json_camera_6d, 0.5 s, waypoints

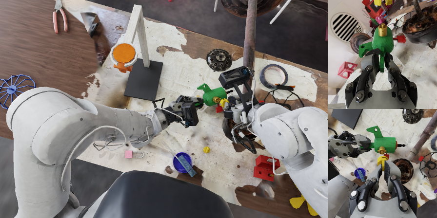R 202 -13 577, -18 -24 95, 94 -33 9, 4. L 130 -27 676, 89 -39 25, 30 90 31, 9. Camera 833, 0 -27 -96
{"right": {"position": [0.202, -0.013, 0.577], "rotation": [-0.295, -0.911, -0.287, 0.938, -0.333, 0.092], "gripper": 0.004}, "left": {"position": [0.130, -0.027, 0.676], "rotation": [0.345, 0.199, -0.917, 0.304, 0.901, 0.310], "gripper": 0.009}}

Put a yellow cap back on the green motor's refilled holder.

{"right": {"position": [0.196, -0.021, 0.590], "rotation": [-0.286, -0.914, -0.288, 0.942, -0.324, 0.090], "gripper": 0.000}, "left": {"position": [0.130, -0.027, 0.676], "rotation": [0.345, 0.199, -0.917, 0.304, 0.901, 0.310], "gripper": 0.000}}
